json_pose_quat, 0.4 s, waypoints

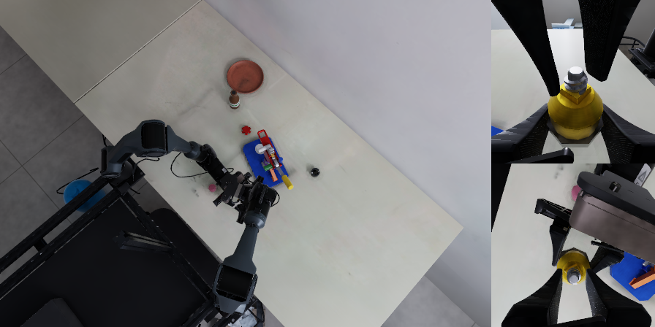R 245 -100 124, -10 22 -97, 93 36 -1, 29. L 243 -99 60, -3 -93 -36, -100 3 0, 56. Camera 105 -255 1337, 18 20 -96, 73 -68 0
{"right": {"position": [0.245, -0.100, 0.124], "rotation": [0.103, -0.560, -0.820, -0.064], "gripper": 0.029}, "left": {"position": [0.243, -0.099, 0.060], "rotation": [0.407, 0.574, -0.591, 0.394], "gripper": 0.056}}

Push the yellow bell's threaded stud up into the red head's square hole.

{"right": {"position": [0.247, -0.111, 0.168], "rotation": [0.076, -0.565, -0.815, -0.106], "gripper": 0.028}, "left": {"position": [0.243, -0.100, 0.063], "rotation": [0.411, 0.569, -0.590, 0.398], "gripper": 0.015}}
